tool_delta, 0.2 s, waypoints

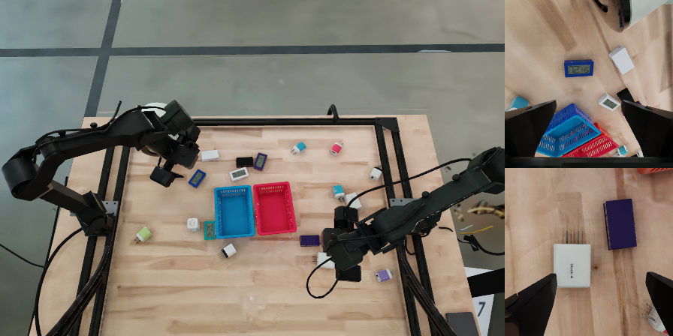R 215 940 194, -31 95 7, 7 -5 100, 63. L -200 905 436, 31 95 5, 46 -20 86, 80. Camera 1031, -1 91 42, 100 1 0

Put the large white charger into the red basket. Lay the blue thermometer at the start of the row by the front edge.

R499491508502487502499 L504506510508510502500
